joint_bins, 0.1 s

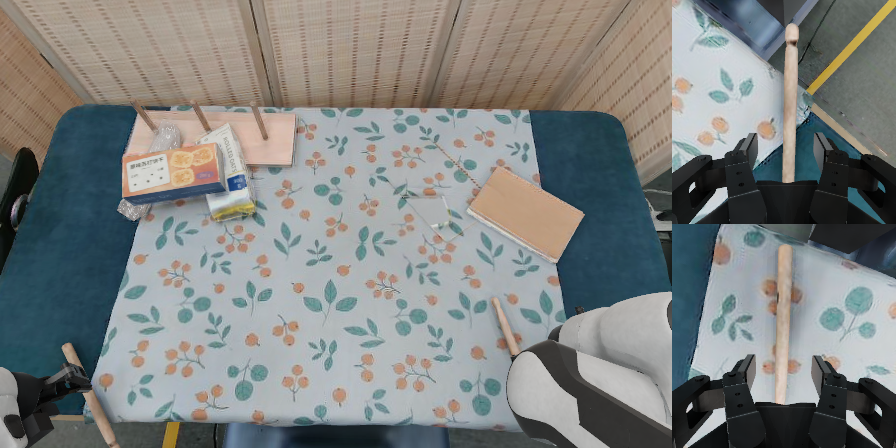R joints -23 -10 10 -170 5 160 101, 314 -329 83, 0 0 -100, -29 96 0, 50. L joints 9 -19 47 -173 34 156 116, 215 457 85, 1 -1 -100, -67 75 -1, 50. Camera 251 2 766, 40 3 -92, 4 -100 -1

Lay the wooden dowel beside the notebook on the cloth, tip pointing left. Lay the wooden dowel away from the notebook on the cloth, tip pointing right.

128 128 128 128 128 128 128 150 128 128 128 128 128 128 128 150
